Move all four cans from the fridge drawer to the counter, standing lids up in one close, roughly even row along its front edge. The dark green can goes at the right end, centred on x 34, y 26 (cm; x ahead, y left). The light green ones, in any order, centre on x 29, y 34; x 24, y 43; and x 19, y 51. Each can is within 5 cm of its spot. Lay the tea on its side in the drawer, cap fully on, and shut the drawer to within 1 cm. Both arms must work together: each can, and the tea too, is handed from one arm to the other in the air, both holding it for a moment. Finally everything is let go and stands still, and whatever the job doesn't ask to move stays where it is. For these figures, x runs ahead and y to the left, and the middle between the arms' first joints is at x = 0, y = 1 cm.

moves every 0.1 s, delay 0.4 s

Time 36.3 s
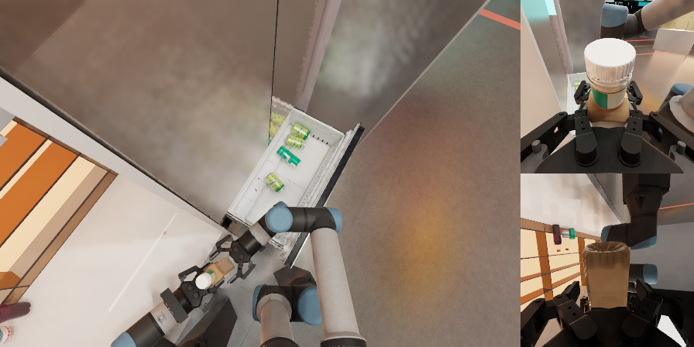C572 R465721240426509434566498425079 L466711241569539561567498426048

R500500501500500500486
R500500501500500500486 L499500500500500500537
L499500500500500500537
L499500500500500500537
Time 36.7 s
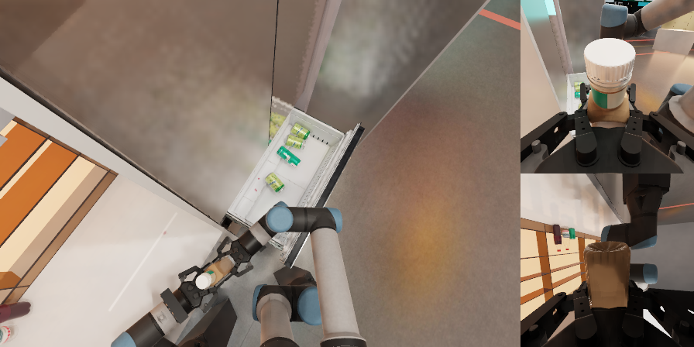C572 R465721240426509434566498425048 L466711241569539561567498425048

L499500500500499500537
L495498496500500500530
L492496493500500500516
L489494490
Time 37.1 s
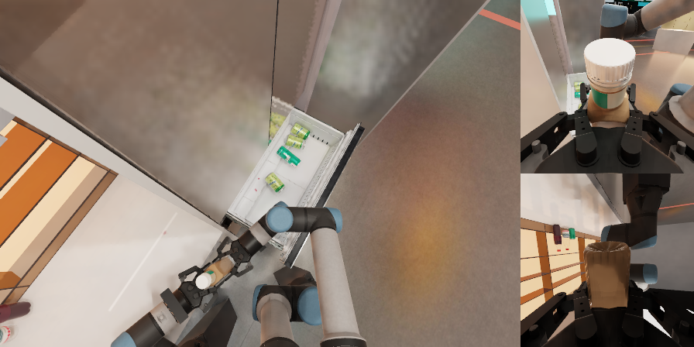C572 R465721240426509434566498425048 L466711241569539561567498425052

L488494489
L488493488
L488493489
L489494490
